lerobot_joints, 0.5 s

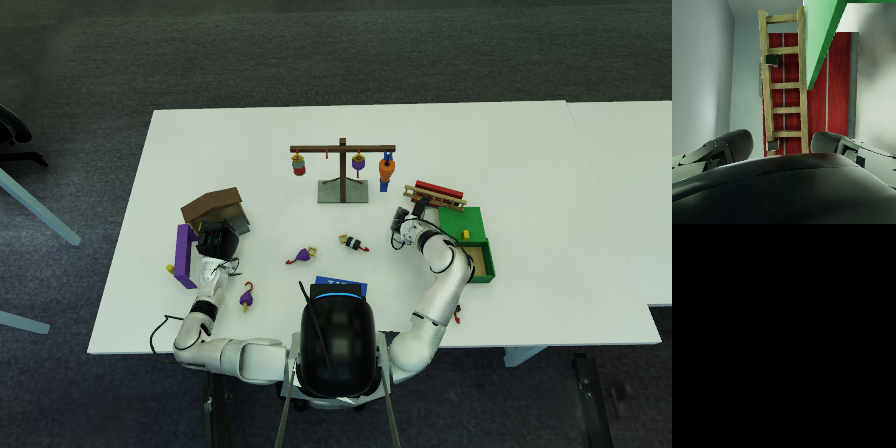R joints -98 -48 135 18 -102 -17 -15, 429 -233 71, 83 -55 0, 1 1 -100, 44, tips -30 60 130, -31 111 124, -56 44 53. L joints -14 65 -38 13 92 28 13, 359 351 62, 51 73 -45, 82 -58 -1, 27, tips 23 66 122, 29 104 124, 53 41 49. Camera -126 -10 995, 48 1 -88, 0 -100 -2
{"right_j1.pos": -98.3, "right_j2.pos": -47.8, "right_j3.pos": 134.5, "right_j4.pos": 18.2, "right_j5.pos": -102.5, "right_j6.pos": -17.2, "right_j7.pos": -15.0, "right_grip.pos": 45, "right_thumb_x.pos": -30.3, "right_thumb_y.pos": 59.9, "right_thumb_z.pos": 129.7, "right_index_x.pos": -31.2, "right_index_y.pos": 111.1, "right_index_z.pos": 124.4, "right_middle_x.pos": -56.1, "right_middle_y.pos": 43.8, "right_middle_z.pos": 53.1, "left_j1.pos": -14.4, "left_j2.pos": 64.8, "left_j3.pos": -37.7, "left_j4.pos": 12.8, "left_j5.pos": 92.0, "left_j6.pos": 28.3, "left_j7.pos": 12.7, "left_grip.pos": 28, "left_thumb_x.pos": 23.4, "left_thumb_y.pos": 65.6, "left_thumb_z.pos": 121.9, "left_index_x.pos": 28.6, "left_index_y.pos": 103.9, "left_index_z.pos": 123.8, "left_middle_x.pos": 52.8, "left_middle_y.pos": 40.5, "left_middle_z.pos": 48.7}

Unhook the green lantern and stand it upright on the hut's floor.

{"right_j1.pos": -98.3, "right_j2.pos": -47.9, "right_j3.pos": 134.5, "right_j4.pos": 18.2, "right_j5.pos": -102.5, "right_j6.pos": -17.2, "right_j7.pos": -15.0, "right_grip.pos": 51, "right_thumb_x.pos": -30.2, "right_thumb_y.pos": 60.5, "right_thumb_z.pos": 129.7, "right_index_x.pos": -31.1, "right_index_y.pos": 111.0, "right_index_z.pos": 124.3, "right_middle_x.pos": -56.1, "right_middle_y.pos": 43.8, "right_middle_z.pos": 53.1, "left_j1.pos": -16.1, "left_j2.pos": 62.2, "left_j3.pos": -38.2, "left_j4.pos": 17.2, "left_j5.pos": 91.8, "left_j6.pos": 27.8, "left_j7.pos": 15.0, "left_grip.pos": 14, "left_thumb_x.pos": 23.4, "left_thumb_y.pos": 65.5, "left_thumb_z.pos": 121.9, "left_index_x.pos": 28.8, "left_index_y.pos": 104.6, "left_index_z.pos": 123.9, "left_middle_x.pos": 52.8, "left_middle_y.pos": 40.5, "left_middle_z.pos": 48.7}
